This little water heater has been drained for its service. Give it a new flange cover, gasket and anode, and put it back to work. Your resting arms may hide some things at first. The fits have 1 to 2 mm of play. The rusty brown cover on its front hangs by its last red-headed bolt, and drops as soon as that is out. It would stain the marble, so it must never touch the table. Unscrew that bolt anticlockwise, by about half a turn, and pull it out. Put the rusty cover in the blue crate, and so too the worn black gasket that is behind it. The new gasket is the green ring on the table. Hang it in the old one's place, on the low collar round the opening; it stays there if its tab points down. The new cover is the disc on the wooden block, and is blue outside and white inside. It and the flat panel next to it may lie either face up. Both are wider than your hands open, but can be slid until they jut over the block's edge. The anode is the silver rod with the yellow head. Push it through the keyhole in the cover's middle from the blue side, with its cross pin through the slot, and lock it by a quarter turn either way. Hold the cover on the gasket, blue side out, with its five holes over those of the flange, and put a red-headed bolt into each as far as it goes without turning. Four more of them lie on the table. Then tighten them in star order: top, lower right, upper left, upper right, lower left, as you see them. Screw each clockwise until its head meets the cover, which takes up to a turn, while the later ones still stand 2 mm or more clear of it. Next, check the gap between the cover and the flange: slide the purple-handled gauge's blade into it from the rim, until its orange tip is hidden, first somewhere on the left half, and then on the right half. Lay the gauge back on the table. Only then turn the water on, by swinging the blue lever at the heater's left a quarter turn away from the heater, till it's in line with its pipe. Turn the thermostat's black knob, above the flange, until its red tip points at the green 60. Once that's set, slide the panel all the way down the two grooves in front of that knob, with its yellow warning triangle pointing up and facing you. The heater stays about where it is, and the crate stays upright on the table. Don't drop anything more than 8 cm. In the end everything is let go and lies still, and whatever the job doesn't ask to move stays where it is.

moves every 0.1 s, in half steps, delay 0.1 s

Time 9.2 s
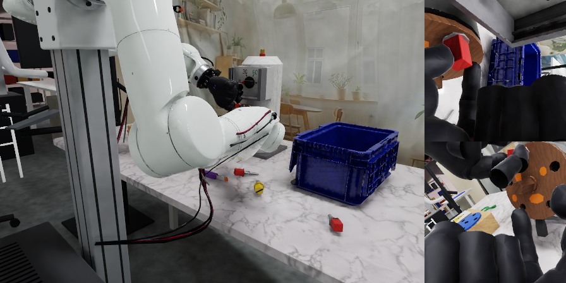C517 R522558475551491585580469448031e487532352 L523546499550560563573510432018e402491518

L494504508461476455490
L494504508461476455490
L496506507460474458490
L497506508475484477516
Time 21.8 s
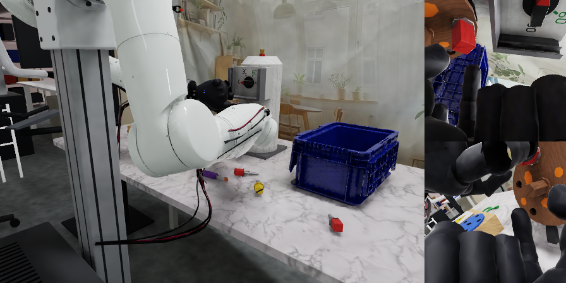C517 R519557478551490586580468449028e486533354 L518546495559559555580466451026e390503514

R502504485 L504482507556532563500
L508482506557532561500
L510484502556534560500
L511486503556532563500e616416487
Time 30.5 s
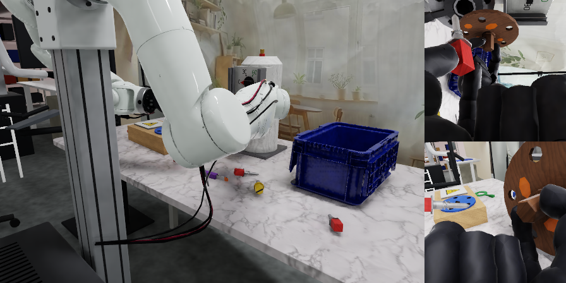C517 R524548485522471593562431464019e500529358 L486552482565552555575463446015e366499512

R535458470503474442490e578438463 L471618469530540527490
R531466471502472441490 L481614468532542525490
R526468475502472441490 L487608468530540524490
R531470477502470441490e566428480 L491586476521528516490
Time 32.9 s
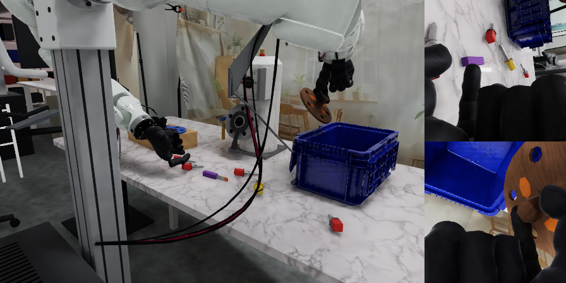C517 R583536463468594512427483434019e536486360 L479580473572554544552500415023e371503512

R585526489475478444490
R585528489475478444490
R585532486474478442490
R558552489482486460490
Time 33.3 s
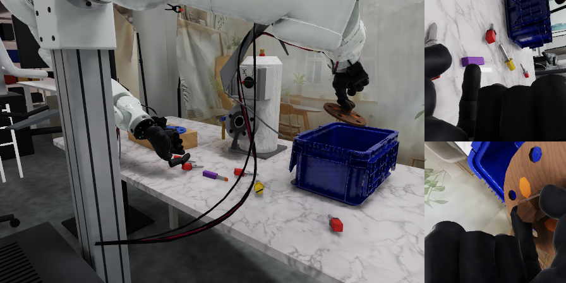C517 R602540461510599492435501424019e537486365 L479580473572554544552500415023e371502512

R531572493489492480490
R512594495493498493490
R504602493
R499606493
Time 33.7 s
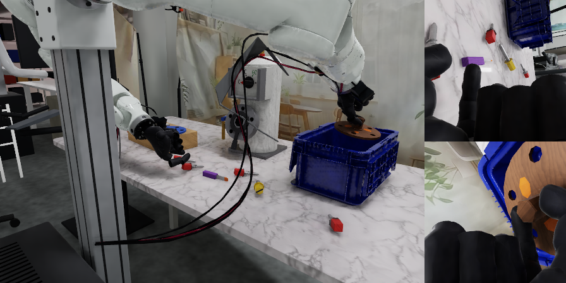C517 R608554461525596487440505420019e537490370 L479580473572554544552500415024e371502512

R499604493
R500594492
R500582492
R502566493
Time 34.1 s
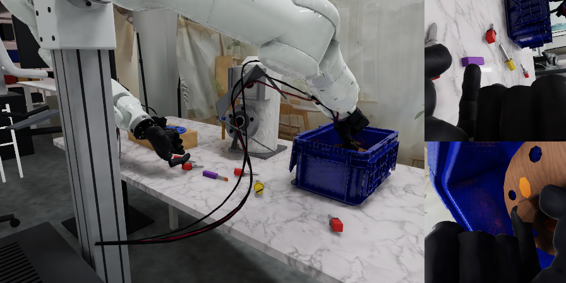C517 R608572461525596487440505420019e535497376 L479580473572554544552500415024e371502512

R499558493
R500534494500500500514
R502516493500500500514
R503504494500500500511
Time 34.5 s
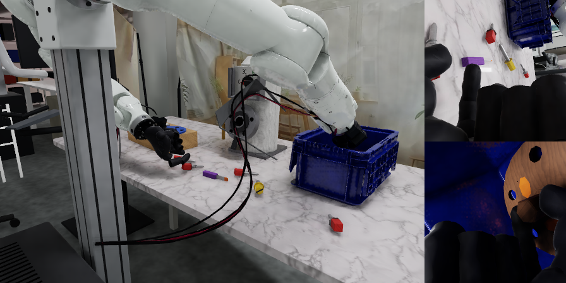C517 R608580461525596487440505420021e533501380 L479580473572554544552500415024e371502512

R500504497
R499504499
R499504499
R499504499
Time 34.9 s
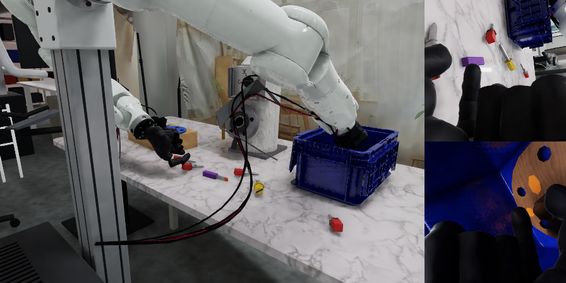C517 R608581460525596487440505420025e533501380 L479580473572554544552500415024e371502512

hold
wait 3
R500456500
R500412500497500500500
R503380506
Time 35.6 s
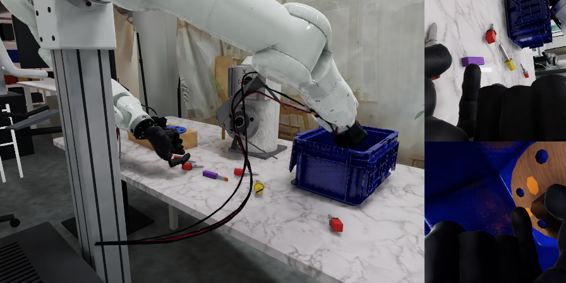C517 R608577459524596485439503421025e534499378 L479580473572554544552500415024e371502512

R500376514
R474396519503488489500
R450412525504478477500
R415444530502466470500
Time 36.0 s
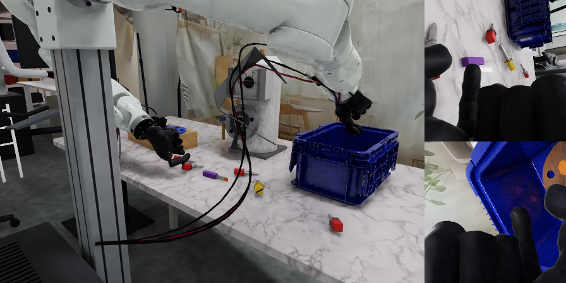C517 R606556460530594486443506418025e537490368 L479580473572554544552500415024e371502512

R403462531503460465500
R384484529501452466500
R375492527503448468500
R372500524502444470500
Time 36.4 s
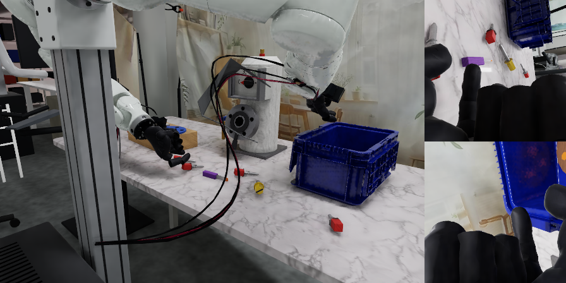C517 R587548466556583501473519406025e536487358 L479580473572554544552500415024e371502512

R370508522501442472500
R379518523500444473500
R386524524499448476500
R394536527496448479500
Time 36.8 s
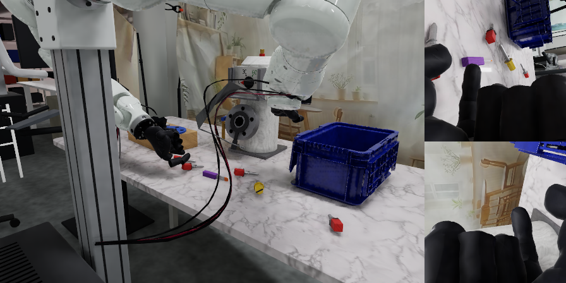C517 R563549472567569527517521404025e535487354 L479580473572554544552500415024e371502512

R394544533495446480500
R401554535492448480500e499532531
R408560536489448480500e499534540
R412562538489450483500
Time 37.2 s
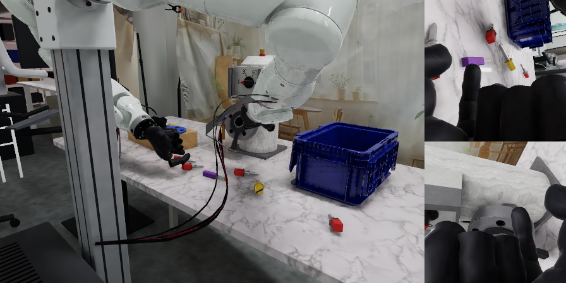C517 R541558479562560550556511418025e534491359 L479580473572554544552500415024e371502512

R417560540491450481500
R454534524495470488500
R491508508499492496500
R508496500
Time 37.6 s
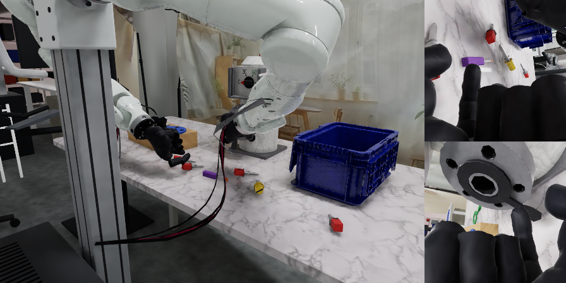C517 R527568485552558563577500436025e534496368 L479580473572554544552500415024e371502512

R504496502
R504496502
R501496501
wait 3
R478518515 L495492530487478507500
R457538530 L489484559473454515500
R441552533 L488480575468446516500
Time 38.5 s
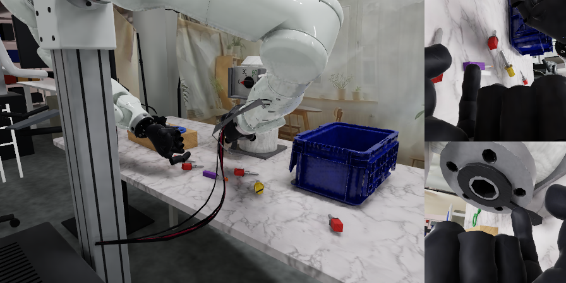C517 R526569487553557563576500435025e534497369 L478579477565560547561496421024e370502512

R447556531 L489478570468448516500
R469546529 L488478572468448516500
R488536528 L490476572468446516500
R512526527 L489476573470446517500
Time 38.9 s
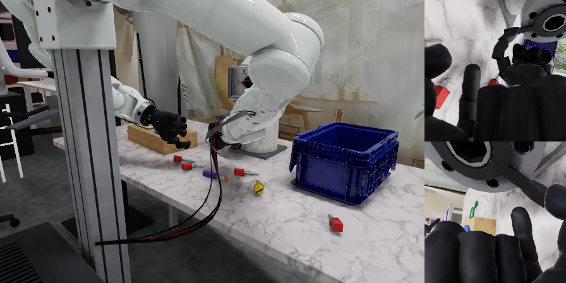C517 R517578494553557563577500436025e531504378 L475575492536579550588490453024e364498512

R519522529 L490474572470448517500
R518512516500502500473 L492474573470448515500
R510504507500502500473 L495474576470448515500
R503500503500502500491 L492474576471448516496
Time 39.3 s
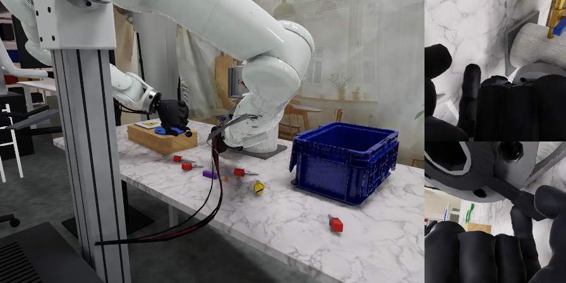C517 R519581498553557563577500436013e529506383 L473572506507592538600496492024e361495512

R503500503500502500491 L494472579471448516500
R501498501500500500491 L494474579471446516500e510504502
L496472581471446516500e515510502
L496474575470446515500
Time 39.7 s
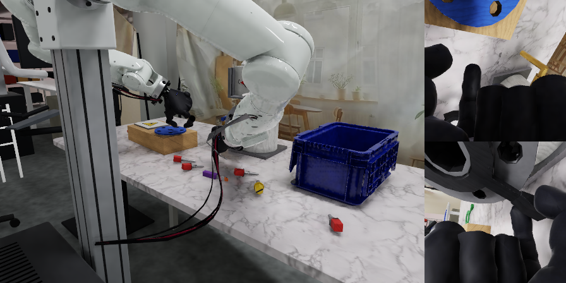C517 R519581498553557563577500436013e529506383 L470568521484598513595512529023e363494513

L494474579470446515500
L497474582470446515500
L499472583471446516500
L501482551484468509500
